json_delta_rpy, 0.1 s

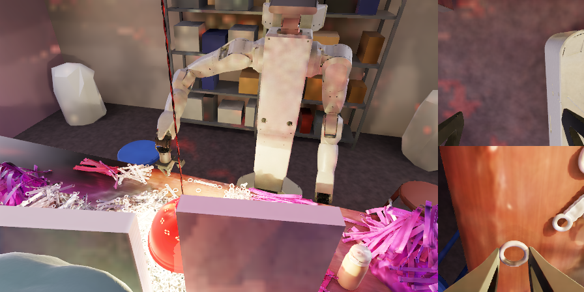R 271 -539 45, 0 0 -100, 100 -5 0, 26. L 116 333 -320, 18 8 -98, -12 -99 -10, 89. Base. Camera 1266 32 986, -79 -22 -57, -27 96 0

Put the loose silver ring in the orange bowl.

{"right": {"position": {"x": 2.1, "y": 3.6, "z": 3.7}, "rotation": {"roll": 0.2, "pitch": -0.5, "yaw": 0.3}, "grip": 0.15}}
